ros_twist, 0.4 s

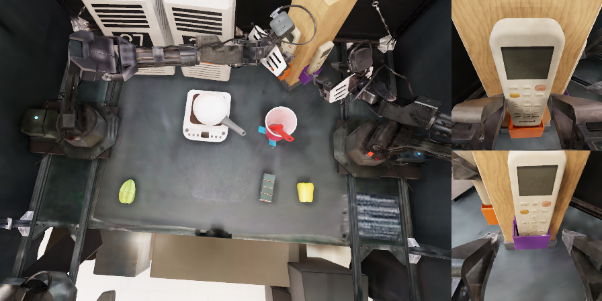R 195 -294 167, 71 52 -47, 57 -82 -4, 68. L 239 -170 194, 48 -72 -51, -83 -56 1, 45. Camera -266 -15 873, 26 1 -97, 7 -100 1

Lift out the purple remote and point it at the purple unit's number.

right_twist: {linear: {x: 0.023, y: 0.013, z: -0.003}, angular: {x: 0.00, y: -0.02, z: 0.00}}
right_gripper: {position: 0.069}
left_twist: {linear: {x: 0.002, y: 0.000, z: -0.023}, angular: {x: 0.00, y: 0.00, z: 0.00}}
left_gripper: {position: 0.000}
